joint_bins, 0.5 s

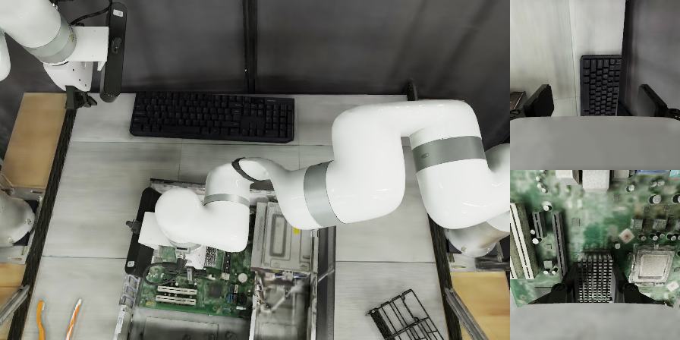R joints 21 45 -16 96 14 52 4, -75 85 38, 0 0 -100, 100 -8 0, 36. L joints 14 -40 16 34 24 67 20, 225 303 260, 26 0 -96, 96 0 26, 88. Camera -312 -37 973, 43 0 -90, 2 -100 1

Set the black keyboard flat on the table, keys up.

127 130 128 132 128 130 128 0 128 128 128 128 128 128 128 255
